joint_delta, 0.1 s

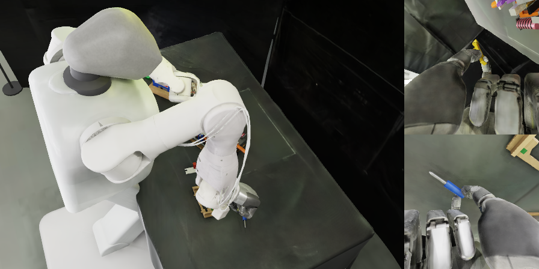R joints 122 -10 -102 119 -32 -57 -27, 344 -336 36, -1 -19 -98, -89 46 -8, 9, tips -44 -87 193, -42 -102 193, -27 -77 97, -8 -80 92, 11 -86 81. L joints 66 -41 -3 102 -63 -37 -21, 468 -28 161, 20 -84 -50, 95 30 -13, 8, tips -43 85 191, -44 101 190, -27 78 98, -5 79 94, 13 85 84. Camera -59 -776 1223, 29 53 -80, 89 -46 1

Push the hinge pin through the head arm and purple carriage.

R530501495520500509505491r500500500 L500500500500500500500492t500499500i500501500
